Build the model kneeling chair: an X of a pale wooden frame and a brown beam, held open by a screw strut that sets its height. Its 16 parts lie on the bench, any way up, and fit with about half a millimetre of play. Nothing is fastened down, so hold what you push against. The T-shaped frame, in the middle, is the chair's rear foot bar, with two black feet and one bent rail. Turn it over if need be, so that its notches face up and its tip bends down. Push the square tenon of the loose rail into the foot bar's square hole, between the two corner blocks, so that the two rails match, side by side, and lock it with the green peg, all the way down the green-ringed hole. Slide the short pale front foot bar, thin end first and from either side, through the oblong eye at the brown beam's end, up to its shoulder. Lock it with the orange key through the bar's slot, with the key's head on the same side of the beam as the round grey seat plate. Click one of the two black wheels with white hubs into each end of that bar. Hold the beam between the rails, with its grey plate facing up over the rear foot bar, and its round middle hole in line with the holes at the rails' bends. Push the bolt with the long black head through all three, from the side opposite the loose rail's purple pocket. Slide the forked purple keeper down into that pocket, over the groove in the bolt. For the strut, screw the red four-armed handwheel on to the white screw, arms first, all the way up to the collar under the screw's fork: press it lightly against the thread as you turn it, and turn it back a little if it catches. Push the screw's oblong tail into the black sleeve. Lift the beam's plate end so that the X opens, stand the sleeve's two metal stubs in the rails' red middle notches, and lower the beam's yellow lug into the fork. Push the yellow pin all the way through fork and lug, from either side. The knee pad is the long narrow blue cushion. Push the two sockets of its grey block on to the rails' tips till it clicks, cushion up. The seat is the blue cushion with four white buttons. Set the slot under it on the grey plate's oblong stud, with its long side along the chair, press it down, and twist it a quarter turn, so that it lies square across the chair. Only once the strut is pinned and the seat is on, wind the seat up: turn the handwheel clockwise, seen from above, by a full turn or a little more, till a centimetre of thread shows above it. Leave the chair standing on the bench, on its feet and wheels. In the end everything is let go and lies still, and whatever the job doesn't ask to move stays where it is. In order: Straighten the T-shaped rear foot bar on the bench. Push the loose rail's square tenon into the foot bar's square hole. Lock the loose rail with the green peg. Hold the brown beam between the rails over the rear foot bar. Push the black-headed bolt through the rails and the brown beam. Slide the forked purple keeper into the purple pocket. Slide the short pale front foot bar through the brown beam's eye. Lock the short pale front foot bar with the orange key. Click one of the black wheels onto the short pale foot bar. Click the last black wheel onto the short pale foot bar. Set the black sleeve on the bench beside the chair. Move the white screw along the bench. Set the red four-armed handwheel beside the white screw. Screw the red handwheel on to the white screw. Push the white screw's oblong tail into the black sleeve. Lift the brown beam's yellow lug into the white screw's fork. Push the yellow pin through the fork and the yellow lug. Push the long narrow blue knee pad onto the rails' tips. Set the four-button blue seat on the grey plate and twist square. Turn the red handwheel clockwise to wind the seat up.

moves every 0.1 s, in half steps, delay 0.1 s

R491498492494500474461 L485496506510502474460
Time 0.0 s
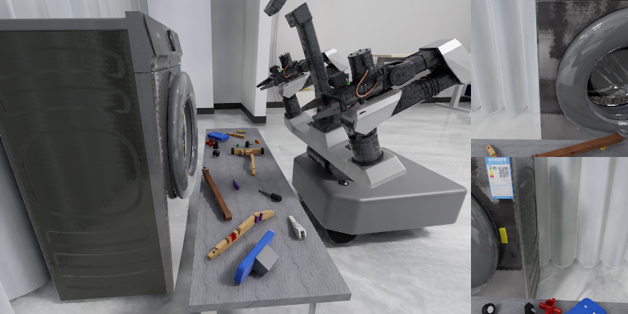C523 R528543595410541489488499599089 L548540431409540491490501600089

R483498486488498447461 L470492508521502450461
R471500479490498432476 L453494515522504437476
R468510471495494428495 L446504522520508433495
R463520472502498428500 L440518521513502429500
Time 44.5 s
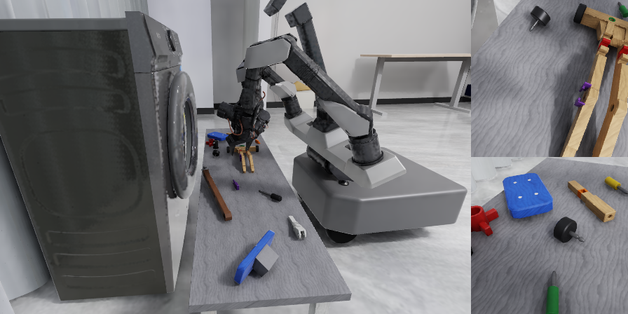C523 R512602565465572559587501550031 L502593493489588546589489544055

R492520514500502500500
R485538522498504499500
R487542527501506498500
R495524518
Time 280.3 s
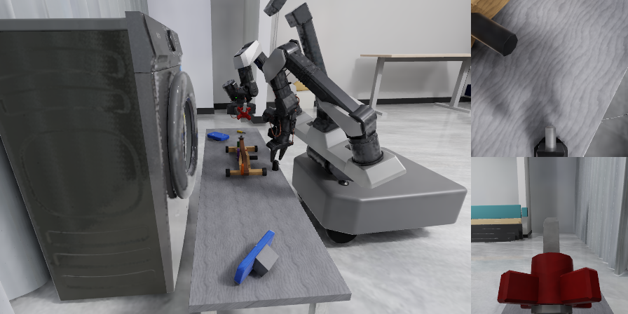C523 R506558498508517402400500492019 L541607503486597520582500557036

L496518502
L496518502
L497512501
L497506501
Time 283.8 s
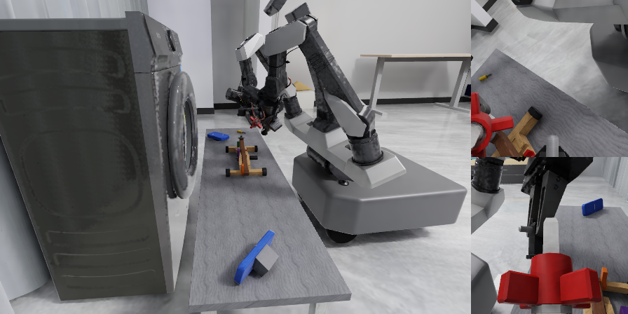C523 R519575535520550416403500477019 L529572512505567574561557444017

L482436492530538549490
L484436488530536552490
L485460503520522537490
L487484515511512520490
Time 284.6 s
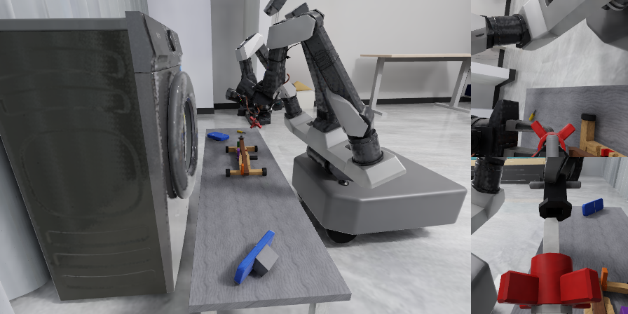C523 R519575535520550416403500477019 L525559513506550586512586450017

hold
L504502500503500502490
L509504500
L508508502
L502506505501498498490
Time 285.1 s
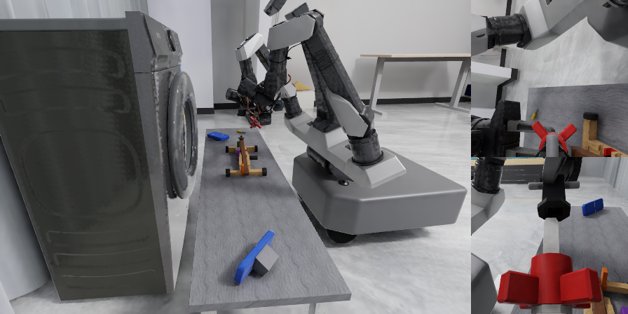C523 R519575535520550416403500477019 L525559513505549587511587451017

L500504504
hold
hold
hold
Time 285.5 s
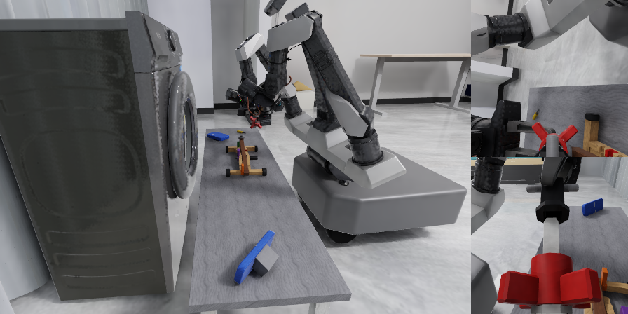C523 R519575535520550416403500477019 L525560513505548588512587452017

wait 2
L502502501
L501504507
L499508511
L498506512
L496506511
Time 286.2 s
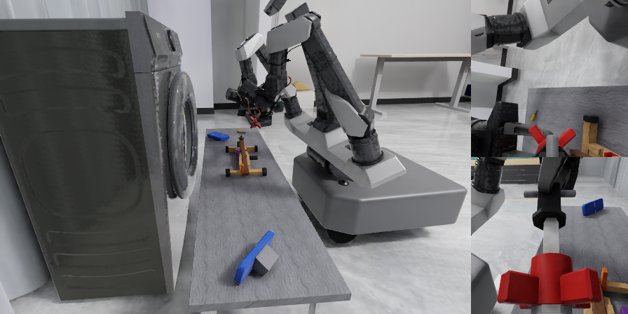C523 R520575535520550416403500477019 L525561515505548587512587451017

L495506513
L498508512
L499506506
hold
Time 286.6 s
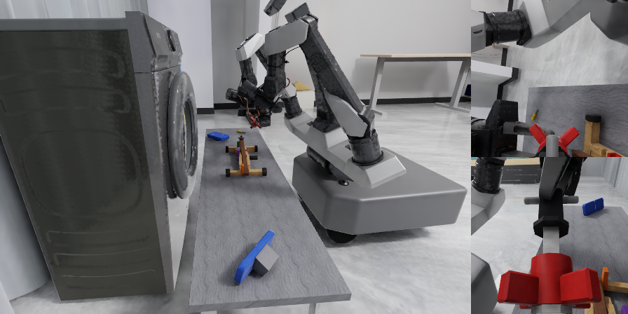C523 R520575535520550416403501477019 L525562517505548588512587452017

hold
hold
L499506506502500501490
L499508511506500501490
L500510516501504498490
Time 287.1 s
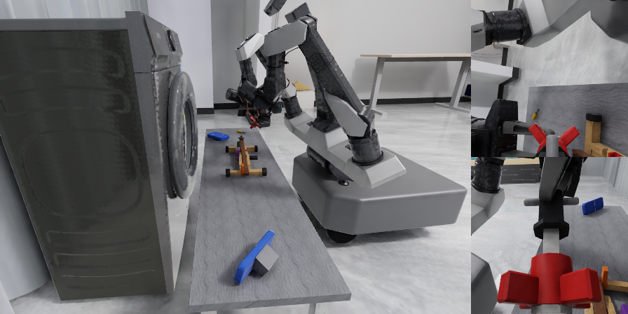C523 R520575535520550416403501477019 L524563518504547588511588453017

L497510517496508495490
L497510517492502498490
L497510517491496500490
L500506512493496501490
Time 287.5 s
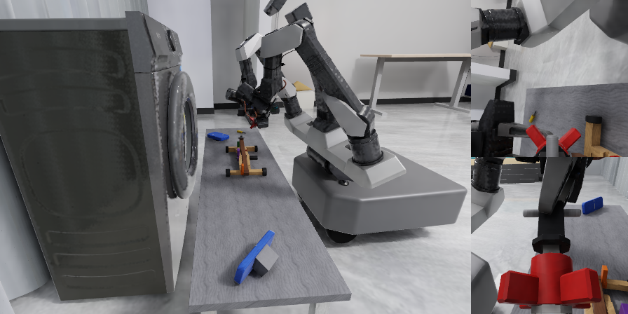C523 R519575535520550416403501478019 L524564520506550587512586450017

L501506510499496502490
R502498497 L502510513505496503490
R502498497 L502510513505496503490
R503494495 L501506510506502501490
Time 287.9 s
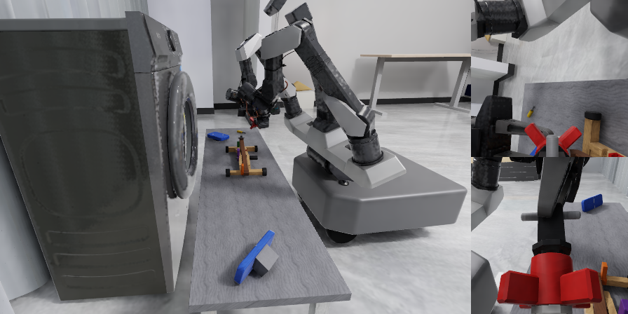C523 R520576536519552417402502478019 L524566522503550587513586450017

R499492493 L498502508509506500490
R498492495 L497500505504508498490
R498496496 L496500502496508495490
R498496496 L498498503496502500490
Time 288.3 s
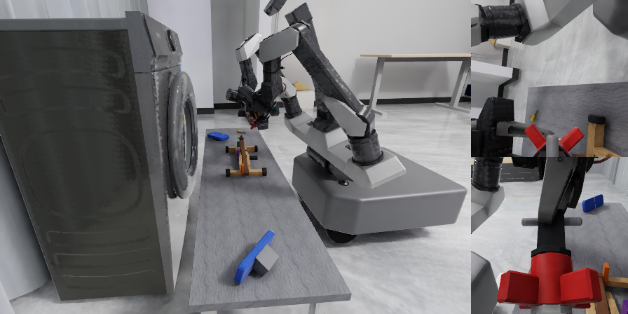C523 R520576536520551416402502478019 L523566522506548588512587452017

R499496497 L500498504498496503490
R499496497 L502500504
L502500504
L502500504
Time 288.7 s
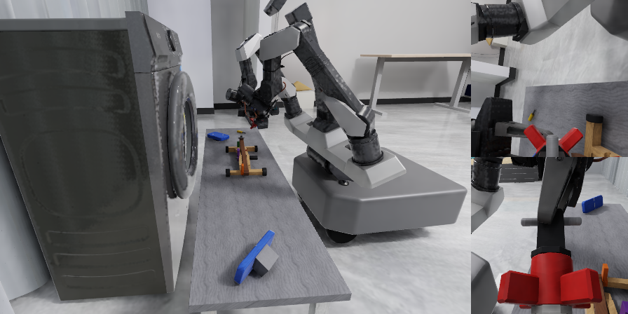C523 R520575535520551416402502478019 L523566522505549587512586451017

L502502504
L502502504
L502502504
L502502504
L502502504
L502502504
L502502504
L502502504
L502502504
L502502504
L502498501
L502496497
L502496497
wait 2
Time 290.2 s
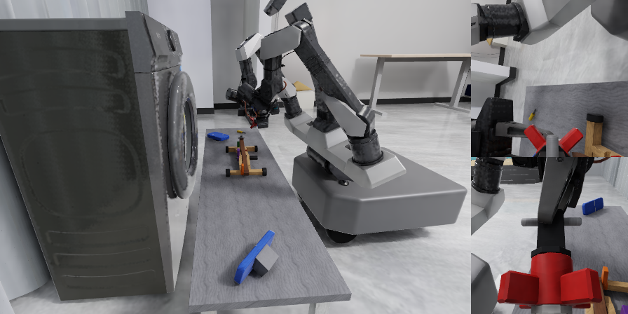C523 R520575535520550416403501477019 L523565522505549587512586451017

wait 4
L500500500502500501519
L500500500502500501519
R501504503 L500502500500500500514
R501510507
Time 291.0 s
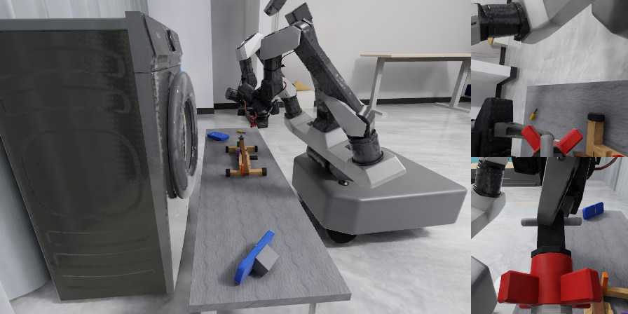C523 R520574534520548415403500477019 L523565522505549587512586451034

R502508505
R502506505
R502504504
R501502503
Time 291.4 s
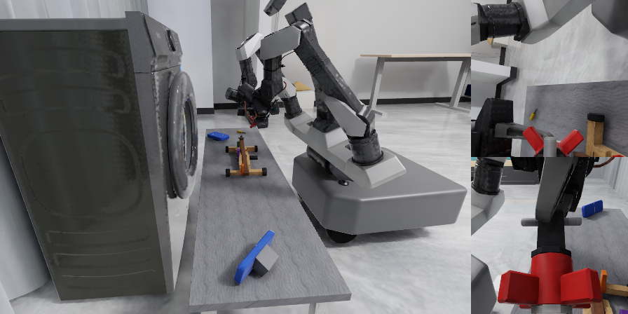C523 R519574534520550415403500477019 L523565522505549587512586451035

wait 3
R467504506506512481490 L499486474
R431504512510526462490 L496472447499498497500
R428504517513536452490 L484478454494482474500
R456506525515540444490 L476490477490468453500
R479506529515540442490 L479508500487462442500
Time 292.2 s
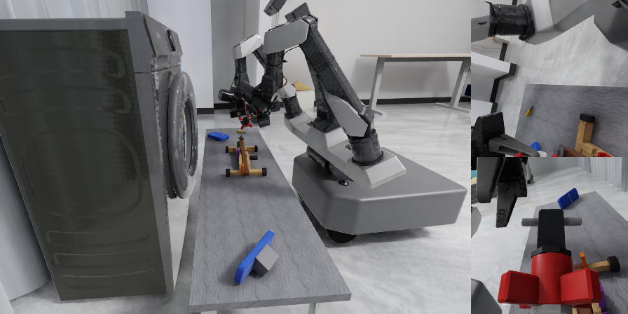C523 R509575538518551416407536502019 L522562515506551586534580450035

R485506531515540442490 L480516511487460442500
R488504530515540442490 L484522516487462442500
R490504529515540442490 L487522518487462442500
R491502527512540442490 L486520517488460445500
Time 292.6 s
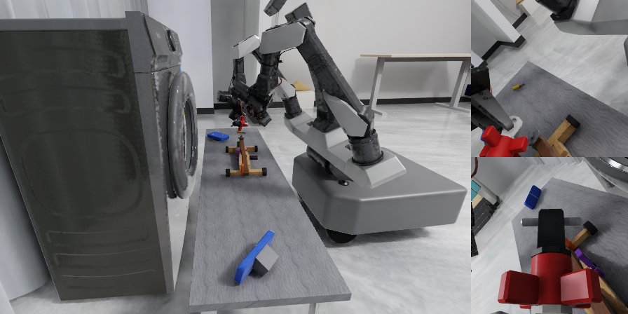C523 R508577544516553417432567529019 L519566516504557582573554459035

R493502528512542442490 L486520517488458445500
R494502531512542442490 L487522515488456445500
R497500530511542444490 L488520516488456445500
R495500529512542442490 L488520516487456446500
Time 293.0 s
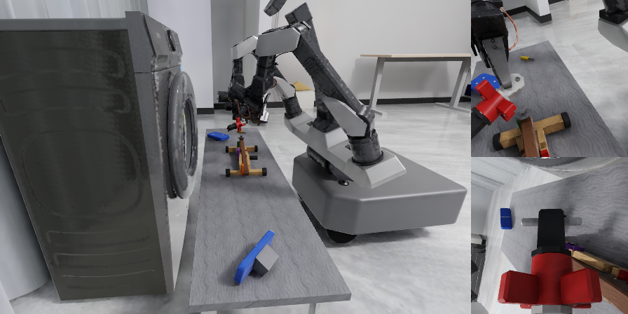C523 R506577550513554417485584552019 L516570519503563577599508489035

R498500529510542441490 L487520518488456447500
R496498528509544443490 L490520517488454447500
R496498528509544443490 L489522515487452449500
R497498526509542443490 L491520516489452450500
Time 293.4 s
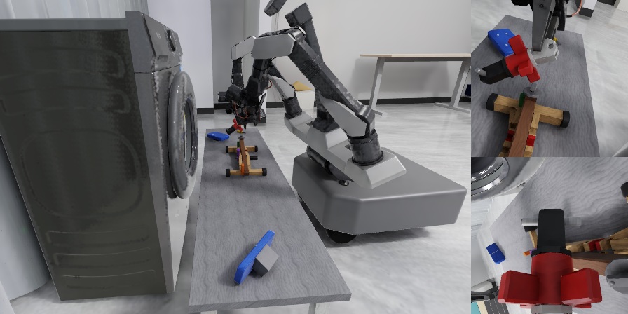C523 R505577555510555417533577555019 L514574522503568573594474521035

R499498527507544442490 L490520517488450452500
R497498526506544444490 L491520516488450452500
R499498527506544444490 L493518517488450452500
R499496527505544443490 L491520516487446454500
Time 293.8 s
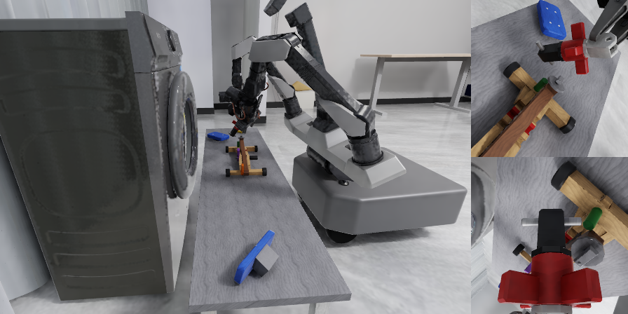C523 R505577560507556417577549540019 L512578524502573568563446556035

R499496527505544443490 L491520516489446455500
R499496527505546443490 L494520515491446456500
R500496525505546443490 L494520515488446456500
R500496516502524469490 L496518516489446459500
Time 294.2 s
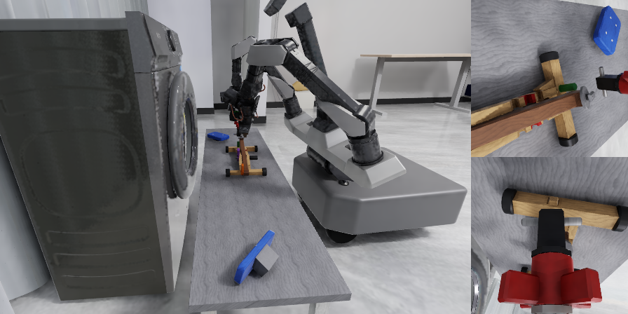C523 R505577566504557418599509511019 L510582527501578562513438577035

R502498505499506493490 L493518517489444459500
L494518515489442459500
L494518515489442462500
L497518514490442465500
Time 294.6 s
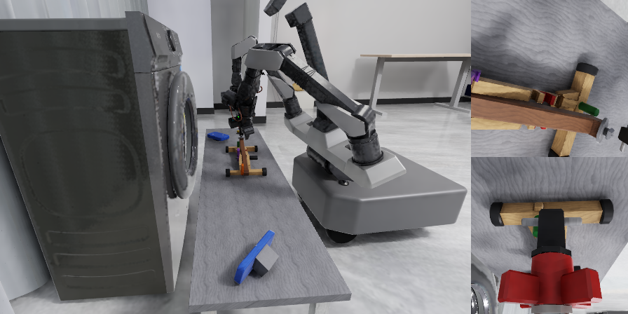C523 R505577567504557418600500504019 L508586529500583556460449576035

L497520514490440465500
L497518514490438465500
L495518513490438465500
L497518514491438467500
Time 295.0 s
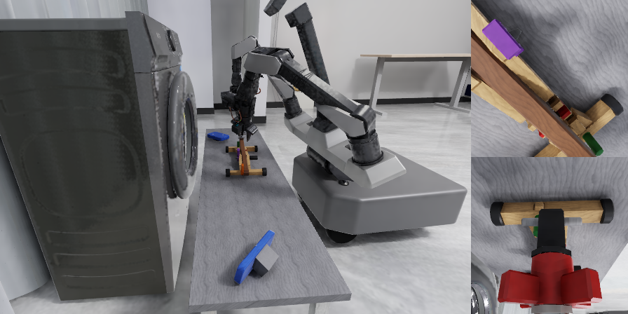C523 R505577567503556418600500504019 L507590531499587549418471549035

L496518511492438470500
L500518512492438470500
L499518511492436470500
L500510509495466484500
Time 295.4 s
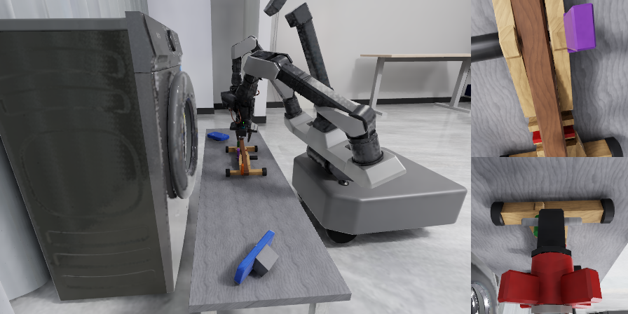C523 R505577567503556418600500504019 L506594533497591542400498498035

L500504504
hold
hold
hold
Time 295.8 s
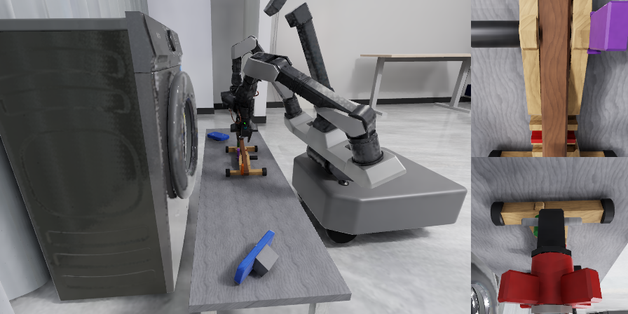C523 R505577567503556418600500504019 L507594534498591542400499496035

hold
L499516506
L498528512499498497500
L499534511
L500530509500500496500
L499518506
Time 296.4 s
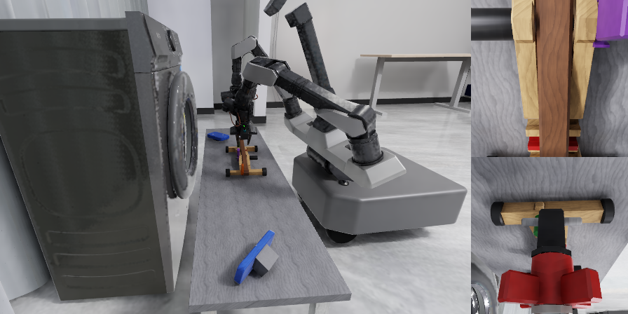C523 R505577567503556418600500504019 L507599536499591542400501496035

L497514505
L499514506
L499516506
L499516506
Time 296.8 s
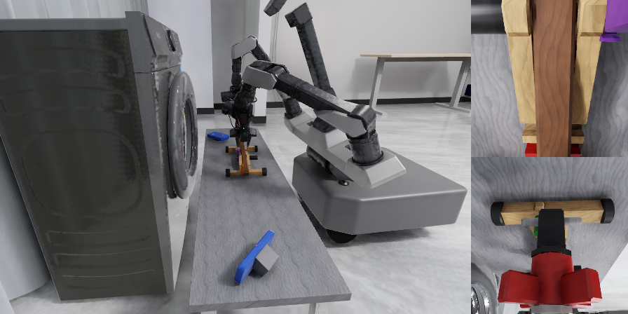C523 R505577567503556418600500504019 L506602538499591541400501496035

L499514506
L500512504
L499506502
hold
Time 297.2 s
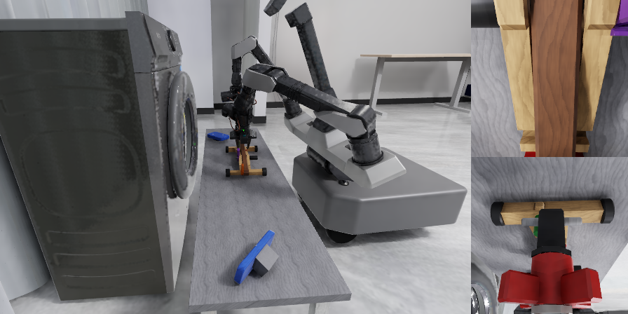C523 R505577567503556418600500504019 L506604538500591541400501496035

hold
hold
L497500501503498499465
L498500499500500500465
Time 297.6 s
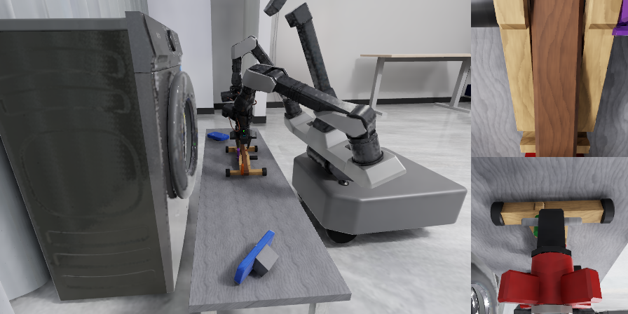C523 R505577567503556418600500504019 L506604538500591542400502496027

L498500499500500500480
L500500500500500500481
L500500500500500500481
L500500500500500500481
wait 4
L500490500506500501490
L501480498511500501490
L501464498521500500490
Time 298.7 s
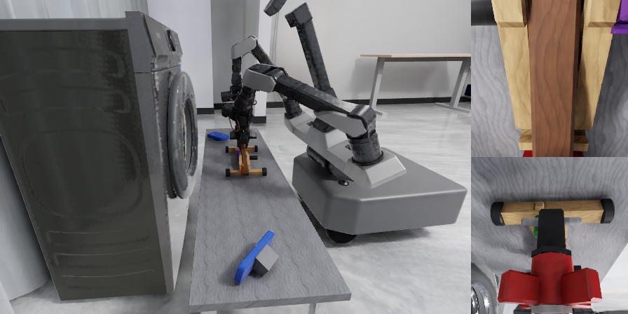C523 R505577567503556418600500504019 L506603538499590544400501496019

L498450499527500501490
L498442499530500503490
L498440499530500503490
L499438497531500502490
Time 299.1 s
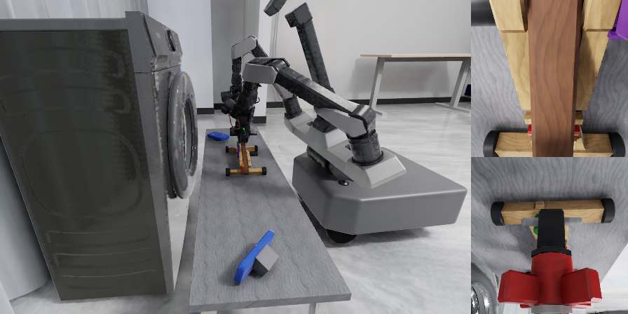C523 R505577567503556418600500504019 L507594539499579561400502496019

L498440496533498503490
L496440495532498504490
L497442494532498504490
L497446494533498503490
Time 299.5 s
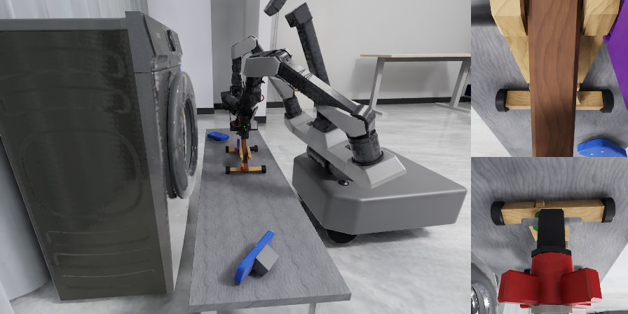C523 R505577567503556418600500504019 L507585538498565576400501497019

L497446494533500503490
L498452492529500502490
L497456494528498504490
R501502482495498502490 L498462495526498503490
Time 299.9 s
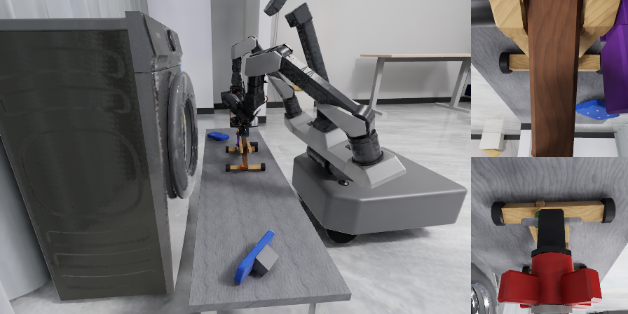C523 R505577567503556418600500504019 L506575537497545589400501496019

R503506467488498500490 L498466495523500504490
R506508457485498498490 L500474496517500503490
R509508457485498498490 L499478497514500503490
R508506461487498499490 L500484500508500502490
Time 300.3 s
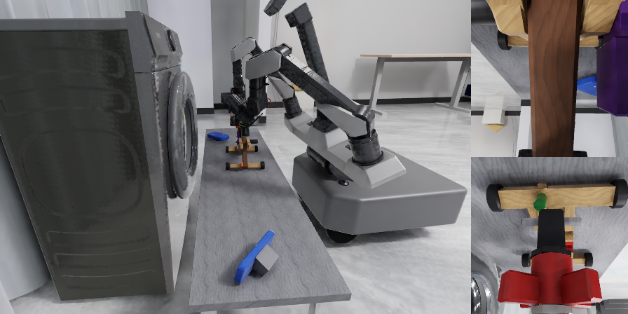C523 R504577560502549413600501503019 L507571536497534594400501496019

R507506467489498499490 L500490500
R506506473491498500490 L499492502
R504504484 L497490501
R505504487496498500490 L497490501
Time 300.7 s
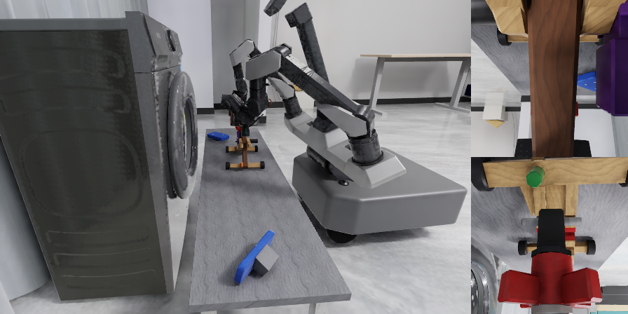C523 R505578555503543410600501504019 L507571536497534594400500496019

R502502485 L499492502
R504502481496498500490 L499492502
R503502483493498501490 L497494501
R504504484493498501490 L498496499
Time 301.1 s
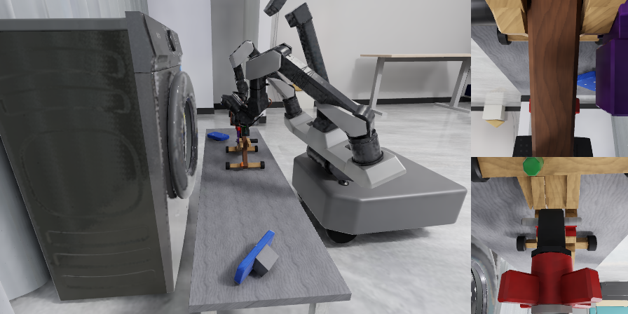C523 R505578552503540408600501504019 L507571536496534594400501496019

R504504489
R504502493
R502500497
hold
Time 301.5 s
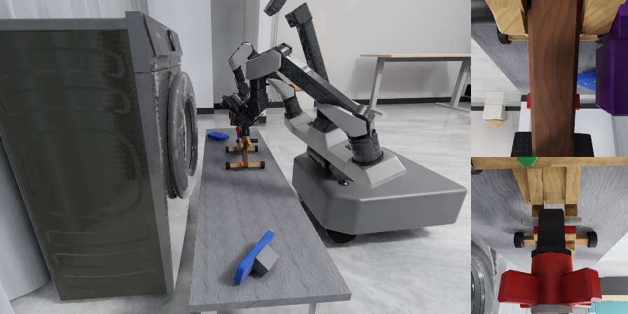C523 R505579551504538408600501504019 L507570536497533594400501496019

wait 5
R502502492
R503504486
R505504482
R504502481
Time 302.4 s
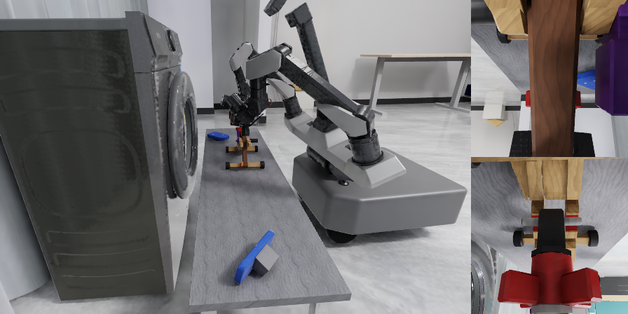C523 R506579548503538408600501504019 L507570536496533594400500496019

R504502481
R504502481
R504504481
R504506481
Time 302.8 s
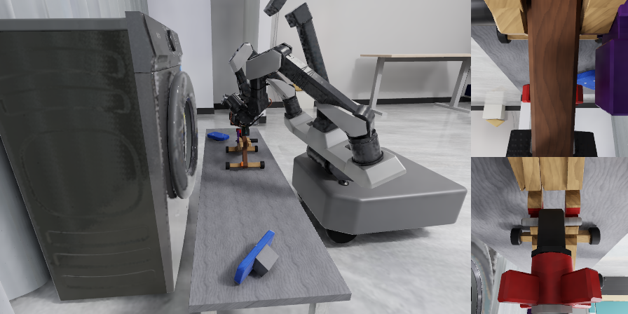C523 R506579545503538408600501504019 L507570536496533594400500496019

R504504489
R503508495 L502498504
R504514498 L504496505
R504516498 L504496505
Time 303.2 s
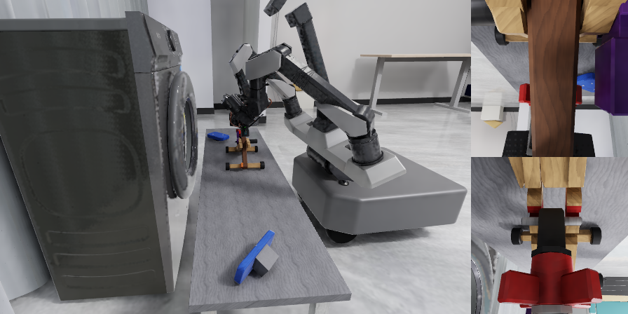C523 R506580544503538408600502504019 L506571535496534594400501495019

R504516498 L504494505
R501516498
R497514501 L497504498
R499508502 L497504498
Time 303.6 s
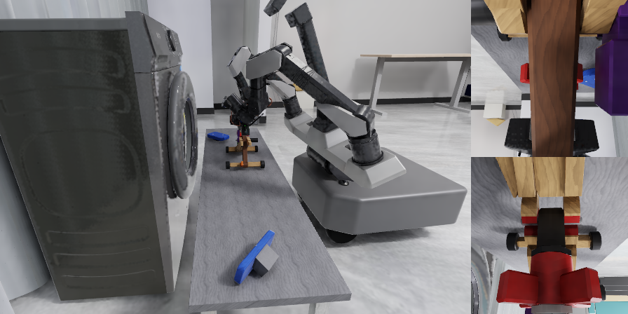C523 R506583543504538408600501504019 L507570536497533594400500496019

R499504502 L497504498
R500504500 L497502498
hold
hold
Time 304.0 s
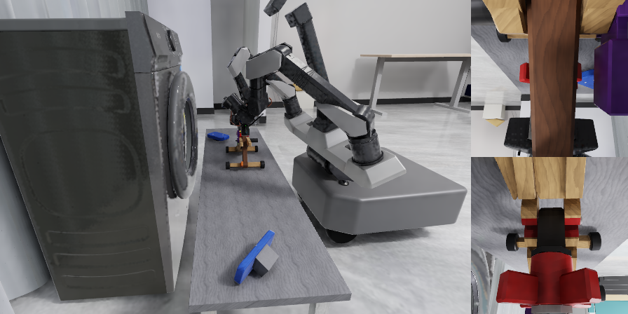C523 R506583543504538407600501505019 L507570536496533594400500496019

hold
hold
R498500495504498500490 L499504502497500501490
R497500489511498501490 L501506503493498501490
R496498491508500502490
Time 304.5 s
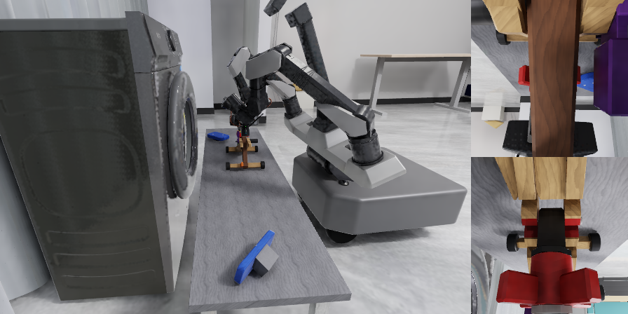C523 R506583542505541409600500505019 L506572536495536593400501494019

R496498491510500503490 L504500505496502502490
R500500488515500502490 L504502505495502502490
R499500486517500503490 L503504506493502501490
R497498485517500503490 L503504506491502500490
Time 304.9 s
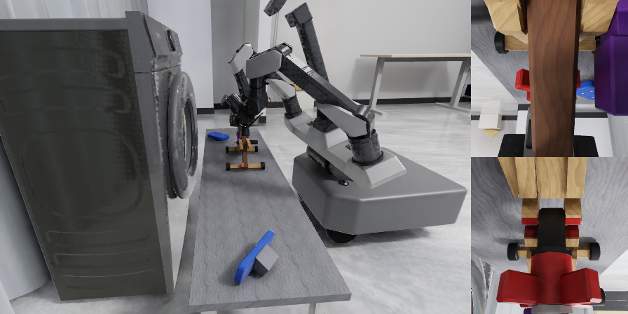C523 R506584540504549413600501505019 L506573536495540591400500495019

R496498491511500501490 L504500505
R498498496 L502498504
L503498502
L503498502
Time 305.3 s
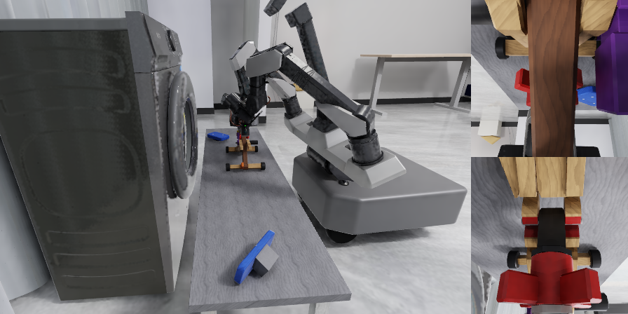C523 R506584539504553415600500505019 L506573536496543590400500495019

L503498502
L503498502
L503498502
L503498502
L503498502
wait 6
R500502500498500499490 L499504502496500500490
R502506501 L501510503490500501490
R502506501496500500490 L499514502488500500490
R502506501 L498512503490500501490
R502506501 L498508503
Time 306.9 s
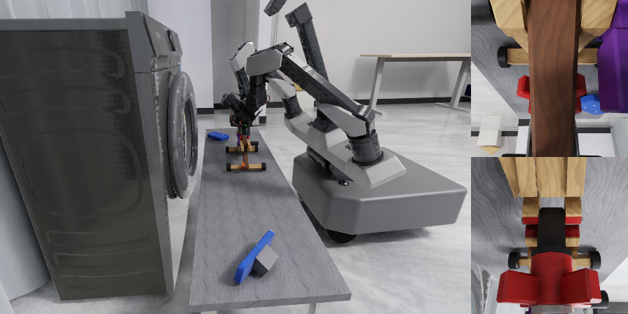C523 R506584539504551414600501506019 L507575536496548587400500495019

R502504501 L498508503493500501490
R502504501498500499490 L498512503491500500490
R501504503 L496510502494500499490
R502504501 L497508501
